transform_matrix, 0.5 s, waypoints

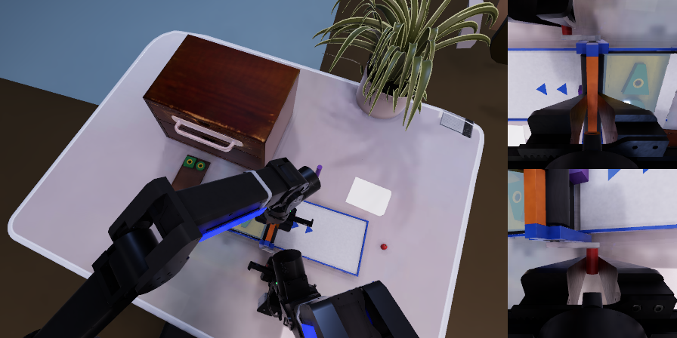R 291 -46 43, 40 31 -86, -1 -94 -35, 14. L 381 -12 96, -1 0 -100, 1 100 0, 13. Camera 225 -25 803, 36 14 -92, 32 -95 -2
right matrix: 0.914 -0.011 0.405 0.291 -0.149 -0.938 0.312 -0.046 0.376 -0.345 -0.860 0.043; gripper: 0.014
left matrix: -1.000 0.010 -0.010 0.381 0.010 1.000 0.000 -0.012 0.010 0.000 -1.000 0.096; gripper: 0.013

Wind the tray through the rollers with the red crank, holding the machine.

right matrix: 0.904 0.040 0.426 0.300 -0.150 -0.902 0.404 -0.024 0.401 -0.430 -0.809 0.108; gripper: 0.000
left matrix: -0.999 0.011 -0.051 0.370 0.010 0.999 0.032 -0.002 0.051 0.031 -0.998 0.074; gripper: 0.000
